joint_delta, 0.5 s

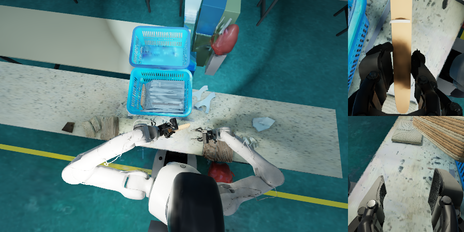R joints 25 -33 -40 -106 -38 -44 -34, 326 -51 161, -18 97 -17, 97 20 10, 60. L joints 116 25 -143 -127 -28 -11 -47, 337 96 262, 24 -61 -76, -91 -41 5, 22. Camera 299 81 1013, 17 3 -98, 15 -99 0

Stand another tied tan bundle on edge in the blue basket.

R482433514492433605494501 L445491489578428575399478
